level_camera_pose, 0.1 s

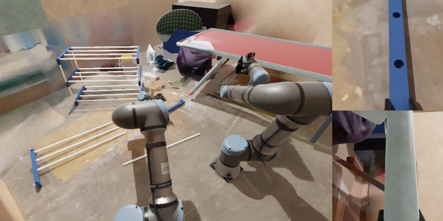R 521 462 1091, 12 7 99, 2 -100 7, 34. L -24 901 1081, 46 79 40, 66 0 -75, 20. Camera 926, -1 63 77, 100 1 0
R630615523512507599502400507034 L494725520546579540566500425020

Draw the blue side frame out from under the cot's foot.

R631613522513505599502400505000 L488726515546579540566500425000
